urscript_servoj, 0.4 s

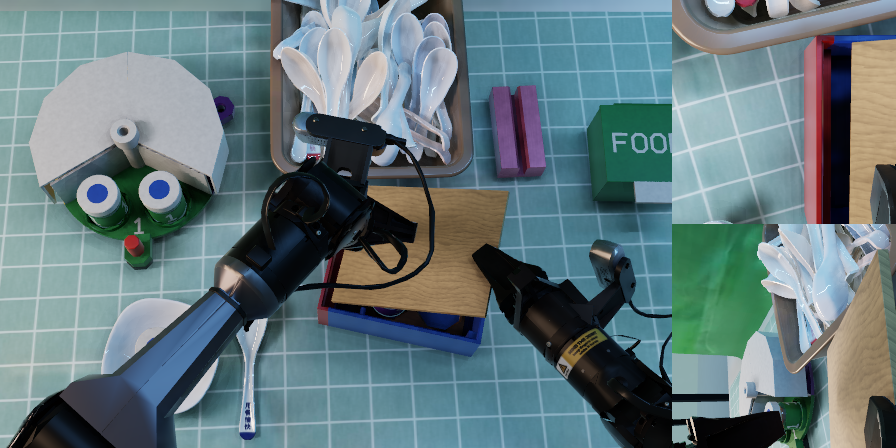R joints 23 80 -23 -19 -35 90, 322 -119 159, 78 53 -34, -16 -37 -92, 5. L joints -41 109 -97 7 64 -28, 364 25 160, 29 -11 -95, -24 -97 4, 0. Camera 53 40 1034, 33 0 -94, -1 -100 0
servoj([0.3948, 1.3998, -0.4052, -0.3333, -0.6039, 1.5649]) # right
rq_move(243) # right
servoj([-0.7089, 1.9058, -1.7004, 0.1189, 1.1210, -0.4933]) # left
rq_move(255) # left

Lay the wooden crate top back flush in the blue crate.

servoj([0.4141, 1.4618, -0.4105, -0.2814, -0.6573, 1.5316]) # right
rq_move(255) # right
servoj([-0.7102, 1.9168, -1.7084, 0.1182, 1.1340, -0.4986]) # left
